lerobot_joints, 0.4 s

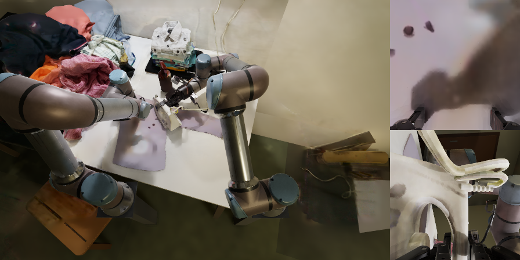R joints 104 -36 69 -31 -25 -88, 450 153 113, -62 79 2, 6 2 100, 23. L joints 71 -74 128 -143 -90 -43, 467 321 3, 1 0 -100, -41 91 -1, 87. Camera -192 -32 1053, 47 2 -88, 0 -100 -2
{"right_j1.pos": 103.8, "right_j2.pos": -35.9, "right_j3.pos": 69.4, "right_j4.pos": -30.5, "right_j5.pos": -24.7, "right_j6.pos": -88.3, "right_grip.pos": 26, "left_j1.pos": 70.7, "left_j2.pos": -74.5, "left_j3.pos": 127.9, "left_j4.pos": -143.3, "left_j5.pos": -90.1, "left_j6.pos": -42.9, "left_grip.pos": 99}

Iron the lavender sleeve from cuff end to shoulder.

{"right_j1.pos": 101.1, "right_j2.pos": -45.4, "right_j3.pos": 77.1, "right_j4.pos": -29.0, "right_j5.pos": -27.4, "right_j6.pos": -88.1, "right_grip.pos": 0, "left_j1.pos": 70.7, "left_j2.pos": -74.5, "left_j3.pos": 127.9, "left_j4.pos": -143.3, "left_j5.pos": -90.1, "left_j6.pos": -42.9, "left_grip.pos": 100}
